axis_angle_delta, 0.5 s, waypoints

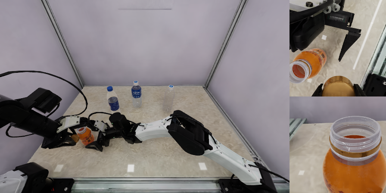R 195 277 62, -10 97 -24, 99 8 -7, 93. L 141 302 154, 14 -31 -94, -94 -35 -3, 39. Camera -86 2 574, 76 0 -65, 0 -100 0

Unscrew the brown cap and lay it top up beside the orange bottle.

right position: 5.0 -12.6 6.5; rotation: 0.81 -0.58 0.08 8.4; gripper: 9.4
left position: -1.7 1.1 -10.4; rotation: -0.06 0.05 1.00 14.5; gripper: 2.6
